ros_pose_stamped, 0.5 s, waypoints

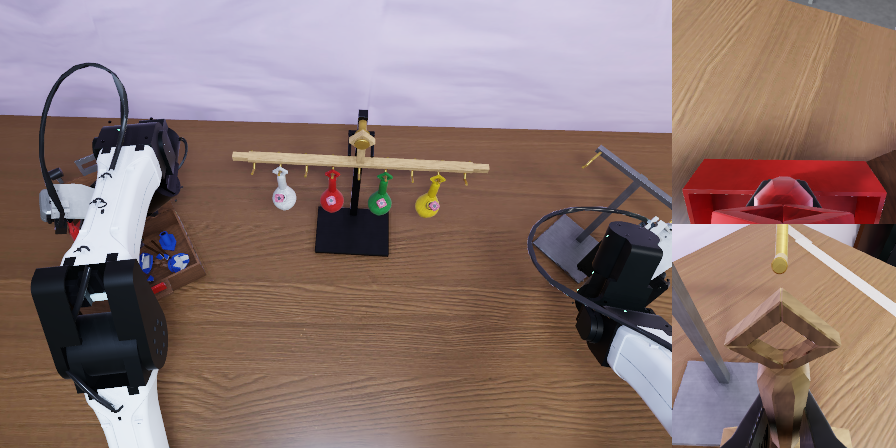R 389 -413 166, 58 -67 -47, -74 -67 3, 14. L 395 435 166, -22 76 -62, 95 32 5, 14. Camera 66 59 849, 47 -1 -88, 1 -100 2
right_pose: {position: {x: 0.3891, y: -0.4130, z: 0.1665}, orientation: {x: 0.785, y: -0.342, z: 0.466, w: 0.223}}
right_gripper: {position: 0.0138}
left_pose: {position: {x: 0.3945, y: 0.4346, z: 0.1665}, orientation: {x: -0.516, y: -0.736, z: -0.276, w: 0.341}}
left_gripper: {position: 0.0138}

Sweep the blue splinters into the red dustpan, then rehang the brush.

right_pose: {position: {x: 0.3948, y: -0.4176, z: 0.1775}, orientation: {x: 0.775, y: -0.344, z: 0.479, w: 0.228}}
right_gripper: {position: 0.0000}
left_pose: {position: {x: 0.3943, y: 0.4340, z: 0.1713}, orientation: {x: -0.514, y: -0.738, z: -0.280, w: 0.335}}
left_gripper: {position: 0.0000}
